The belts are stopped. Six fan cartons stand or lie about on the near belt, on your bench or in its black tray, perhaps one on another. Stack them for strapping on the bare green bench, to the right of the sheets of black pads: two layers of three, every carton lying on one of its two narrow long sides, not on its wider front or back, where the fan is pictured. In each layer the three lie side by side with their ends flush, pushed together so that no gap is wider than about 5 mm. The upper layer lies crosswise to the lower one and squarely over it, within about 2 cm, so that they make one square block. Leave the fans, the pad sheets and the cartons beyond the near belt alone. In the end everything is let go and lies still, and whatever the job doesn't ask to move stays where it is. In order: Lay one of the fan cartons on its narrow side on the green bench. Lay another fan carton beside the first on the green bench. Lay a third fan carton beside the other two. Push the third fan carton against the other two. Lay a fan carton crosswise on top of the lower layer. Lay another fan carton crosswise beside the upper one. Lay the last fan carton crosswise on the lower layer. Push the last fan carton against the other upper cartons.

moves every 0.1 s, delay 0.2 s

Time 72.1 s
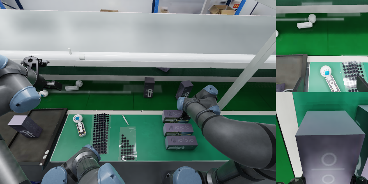C548 R577713380458591500501500400064 L390629366496587548600502504087

R500516498
R500513498
R500510498500500500514
R500508499500500500510
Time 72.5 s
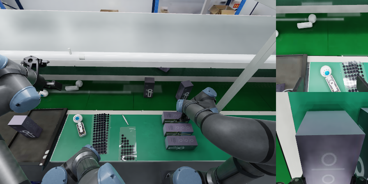C548 R578717379458591500501500400064 L390629366496587548600502504087

R500506499500500500510
R500504499500500500510
R502499499500500500505
R504494499
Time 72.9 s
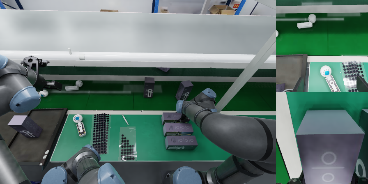C548 R578719379458591500501501400071 L390629366496587548600502504087

R508484499
R512475499
R518461500500499500515
R524450499500499500515
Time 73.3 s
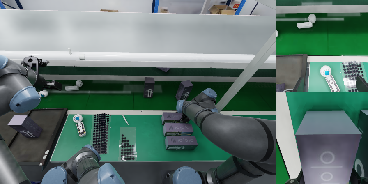C548 R578717379458591500500500400073 L390629366496587548600502504087

R521456500500499500515
R517465499500500500514
R510477499
R506487499
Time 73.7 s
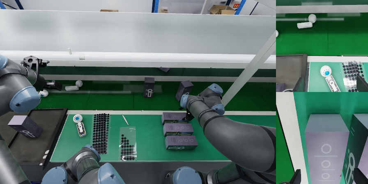C548 R583707379458591500501500400088 L390629366496587548600502504087

R503494500
R501497500
hold
hold
